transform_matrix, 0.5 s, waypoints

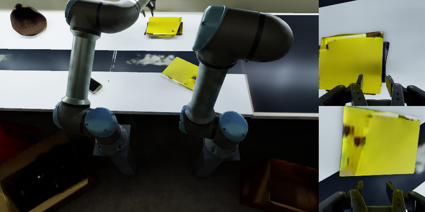R 483 -181 69, 11 20 -97, 47 85 23, 48. L 816 132 96, -1 -22 -98, 5 97 -22, 48. Camera -338 1 970, 49 3 -87, 4 -100 -2
right matrix: -0.876 0.469 0.112 0.483 0.482 0.854 0.196 -0.181 -0.004 0.226 -0.974 0.069; gripper: 0.048
left matrix: -0.999 0.046 -0.012 0.816 0.047 0.974 -0.220 0.132 0.002 -0.220 -0.976 0.096; gripper: 0.048

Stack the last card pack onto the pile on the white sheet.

right matrix: -0.839 0.531 0.119 0.377 0.544 0.818 0.188 -0.180 0.003 0.223 -0.975 0.039
left matrix: -0.999 0.045 -0.012 0.816 0.047 0.974 -0.220 0.132 0.002 -0.220 -0.975 0.096
